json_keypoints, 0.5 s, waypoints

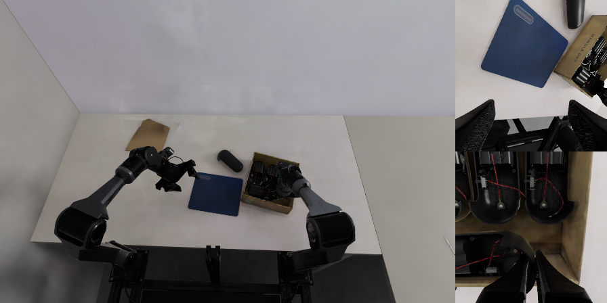R 257 -261 87, 12 -5 -99, -29 -96 1, 6. L 251 101 196, 5 -51 -86, 36 -79 50, 80. Camera -166 -36 1053, 54 -1 -84, 2 -100 2
{"right": {"points": [242.3, -255.5, 206.2, 261.0, -248.7, 87.1, 253.4, -273.8, 87.4]}, "left": {"points": [244.0, 162.3, 298.4, 268.5, 61.1, 220.5, 232.5, 140.2, 170.7]}}

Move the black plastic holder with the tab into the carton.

{"right": {"points": [243.3, -255.7, 164.8, 261.0, -252.5, 45.7, 255.0, -271.6, 46.0]}, "left": {"points": [243.9, 162.8, 298.6, 268.8, 61.7, 220.6, 232.6, 140.7, 170.9]}}
